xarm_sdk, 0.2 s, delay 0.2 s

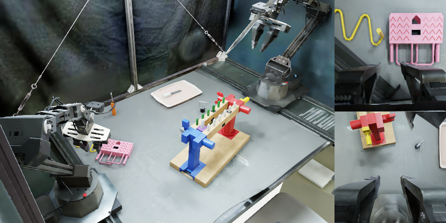R -1 -293 308, -1 46 -89, 100 0 -1, 28. L 138 356 61, 19 -21 -96, -77 -63 -1, 32. Camera -573 586 755, 63 -49 -60, -62 -79 0
right.set_servo_cartesian([-1.3, -293.0, 308.2, -179.7, -27.5, 90.0])
right.set_gripper_position(378)
left.set_servo_cartesian([138.2, 355.7, 61.4, -179.4, -16.6, -50.9])
left.set_gripper_position(435)

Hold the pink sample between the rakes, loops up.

right.set_servo_cartesian([-1.1, -287.0, 303.4, -179.7, -25.9, 90.0])
right.set_gripper_position(374)
left.set_servo_cartesian([139.9, 354.7, 39.2, -179.6, -15.5, -51.0])
